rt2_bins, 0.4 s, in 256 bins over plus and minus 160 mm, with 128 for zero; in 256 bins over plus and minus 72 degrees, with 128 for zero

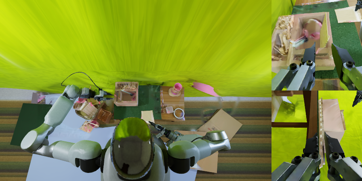R 243 -118 2, 53 85 0, 0 1 100, 10. L 407 183 190, 7 -82 -57, -99 1 -14, 24. Camera 47 -11 1243, 37 1 -93, 1 -100 -1

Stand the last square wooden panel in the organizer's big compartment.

0 127 129 128 128 128 128 255 128 128 128 128 128 128 186
